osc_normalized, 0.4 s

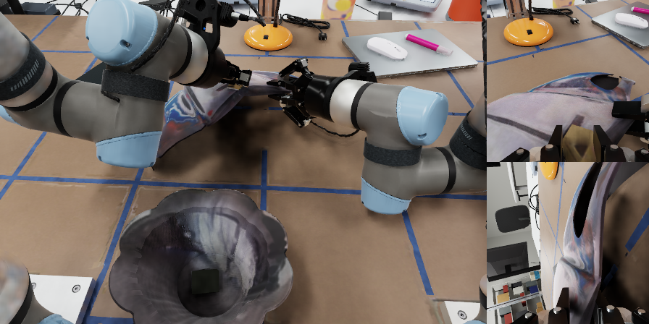R 507 -15 87, 67 66 -34, -33 -15 -93, 22. L 494 59 118, 69 -38 -62, -45 -89 5, 30. Camera -68 11 481, 68 5 -73, 6 -100 -1

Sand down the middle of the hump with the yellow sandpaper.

[-0.006, -0.003, -0.012, -0.003, 0.010, 0.002, 0.99, -0.022, -0.016, 0.002, 0.021, -0.019, -0.001, 1.00]
